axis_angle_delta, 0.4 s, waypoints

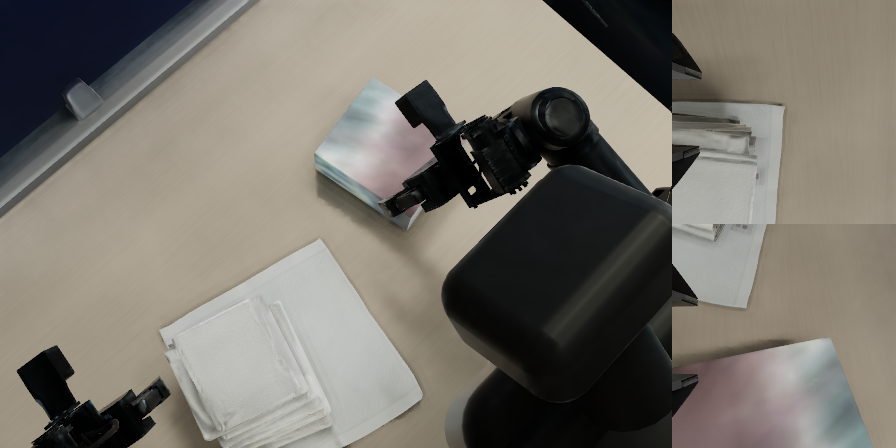R 299 -120 136, 34 36 -87, -1 -92 -39, 52. L 338 338 144, 18 -39 -90, -23 -91 34, 50. Camera 128 177 1209, 19 -18 -97, -69 -72 0

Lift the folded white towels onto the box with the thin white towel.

right position: -7.2 11.2 -1.2; rotation: -0.04 0.98 -0.22 17.4; gripper: 5.0
left position: -2.6 3.2 -1.0; rotation: -0.03 0.97 -0.25 13.8; gripper: 5.0
